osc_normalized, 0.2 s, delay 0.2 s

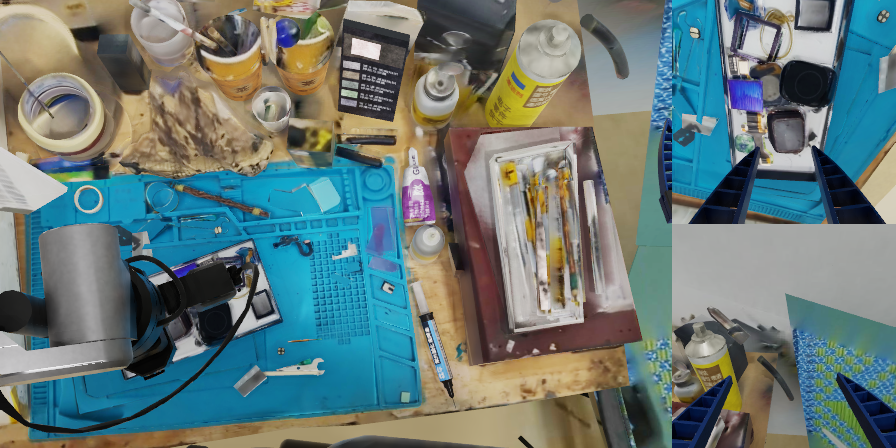R 439 -325 247, 94 25 -24, 26 -97 3, 102. L 205 245 49, 0 0 -100, -85 -52 0, 51. Camera 159 28 1027, 19 2 -98, 9 -100 0

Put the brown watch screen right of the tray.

[0.000, 0.000, 0.000, 0.000, 0.000, 0.000, -1.00, -0.010, -0.001, -0.074, 0.000, 0.000, 0.000, -0.01]
